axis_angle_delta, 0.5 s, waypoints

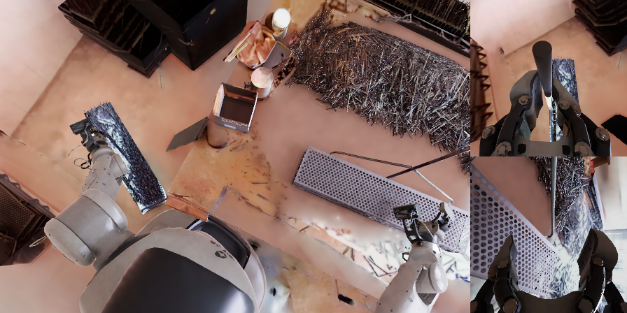R 633 -406 192, 89 18 -42, 46 -39 80, 85. L 118 698 -11, 21 88 -42, 94 -30 -16, 11. Camera 175 5 1265, 17 15 -97, 65 -76 0

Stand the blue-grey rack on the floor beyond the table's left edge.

right position: 0.0 0.0 0.0; rotation: 0.08 0.76 -0.65 0.1; gripper: 8.3
left position: 0.1 0.1 -1.2; rotation: 0.21 -0.96 -0.18 0.3; gripper: 0.0
